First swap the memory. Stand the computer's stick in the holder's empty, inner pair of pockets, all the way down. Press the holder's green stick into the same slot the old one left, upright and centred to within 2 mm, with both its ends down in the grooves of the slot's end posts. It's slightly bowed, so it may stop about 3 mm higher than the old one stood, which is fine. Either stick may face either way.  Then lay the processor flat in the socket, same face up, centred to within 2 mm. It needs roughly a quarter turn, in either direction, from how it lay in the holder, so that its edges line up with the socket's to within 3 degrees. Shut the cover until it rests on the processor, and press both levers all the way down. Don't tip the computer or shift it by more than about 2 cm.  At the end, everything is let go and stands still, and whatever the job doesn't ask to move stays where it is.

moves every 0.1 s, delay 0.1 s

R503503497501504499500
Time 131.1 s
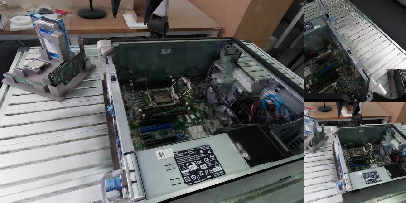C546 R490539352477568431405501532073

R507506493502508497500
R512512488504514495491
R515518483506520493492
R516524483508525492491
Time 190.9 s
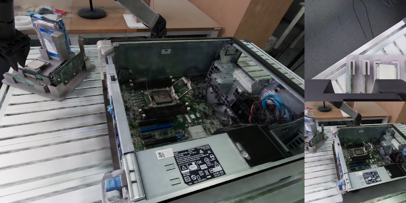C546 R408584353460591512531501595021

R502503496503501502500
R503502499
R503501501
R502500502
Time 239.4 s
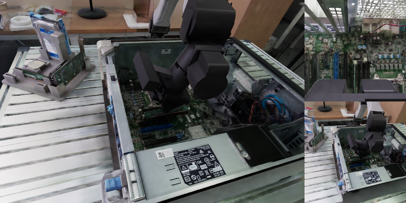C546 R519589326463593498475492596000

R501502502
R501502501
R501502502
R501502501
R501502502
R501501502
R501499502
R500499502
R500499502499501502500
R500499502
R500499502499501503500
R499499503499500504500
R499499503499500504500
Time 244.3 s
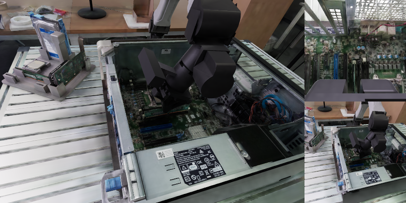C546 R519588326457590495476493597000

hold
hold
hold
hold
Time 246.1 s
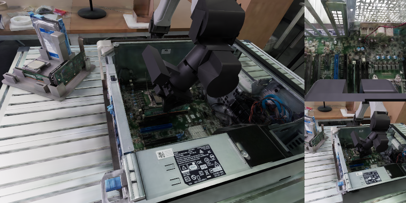C546 R519588326453588494475494597000

R500503499
R500503499
R500503499
R500503499
R500503499
R500503499
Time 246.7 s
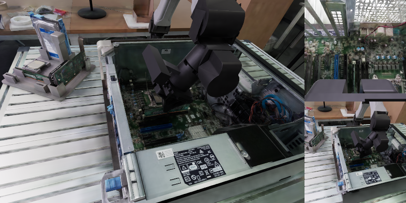C546 R519588326452588493476494597000

R500503499
R500503499
R500503499
R500503499
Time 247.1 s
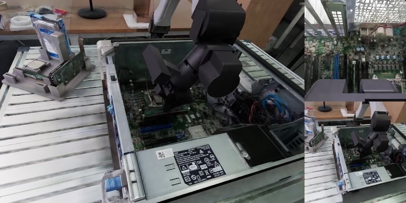C546 R519588326452587494476493597000

R500503499
R500503499
R500503499
R500502500
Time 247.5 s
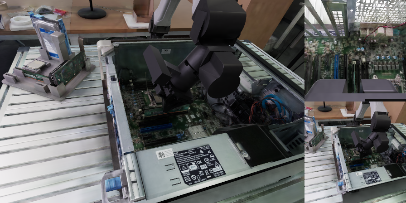C546 R518588326451587494476493597000

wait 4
R501501501500499500500
hold
hold
R500501501499499501500
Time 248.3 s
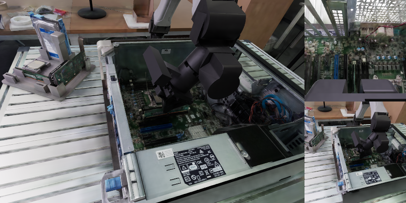C546 R518589326451587494476493597000

hold
R500499501499498501500
hold
R500499501500498501500
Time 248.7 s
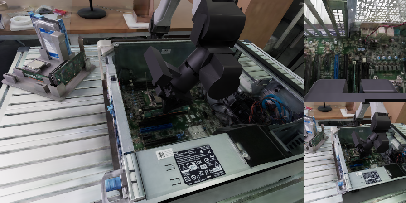C546 R518589326450586493475494597000

hold
R500499501500497501500
R500500501500497501500
hold
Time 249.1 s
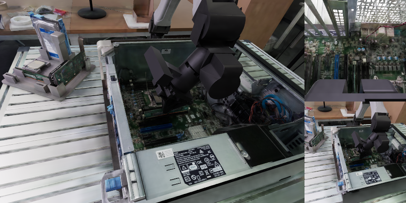C546 R518589326450586492474494596000

hold
hold
hold
R500499501
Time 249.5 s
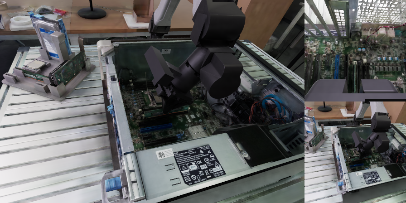C546 R518589326449586491473494596000

R500498501
R500497501
R500496501500499501500
R500496501
R501495501500500502500
R501495501
R501495500
R501495499
R501495499
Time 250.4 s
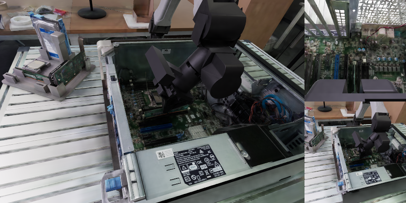C546 R518589326449585491473493596000

R501496499
R501496499
R501496499
R501496498
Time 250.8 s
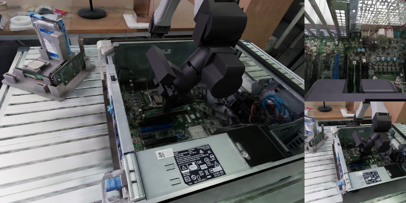C546 R518589326448585492472493596000

R500497498
R500498498
hold
hold
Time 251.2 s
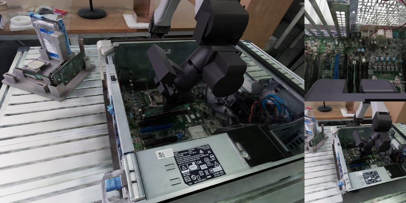C546 R518588326448585492473493596000

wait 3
R499500499
R499501499
R499501500499500501500
R499502500
R499502500
R498502500499500502500
R498503500
R499503500
R499503500
hold
hold
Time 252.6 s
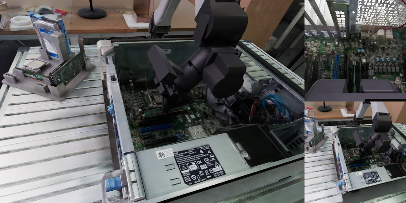C546 R518589326447584491473493596000

hold
hold
hold
hold
R500499500
hold
R500499499
hold
R500499499
R501500498
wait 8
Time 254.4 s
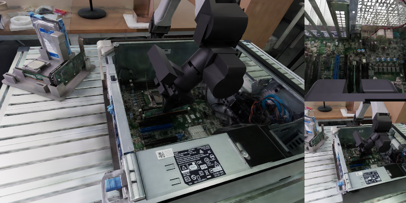C546 R518589326446584491473493596000

hold
hold
R500502499
R500502499
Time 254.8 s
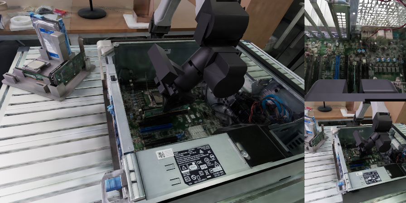C546 R518588326446584491473493596000

R500502499
hold
hold
hold
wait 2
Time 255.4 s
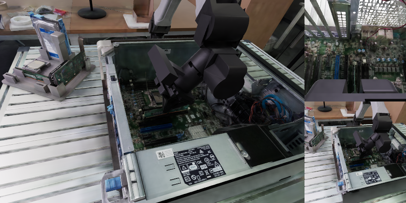C546 R518589326446584491473493596000

hold
R501501500499500501500
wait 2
R500502500
R500502500499500502500
R500503501
R499503501499500503500
R499503501
R500502501
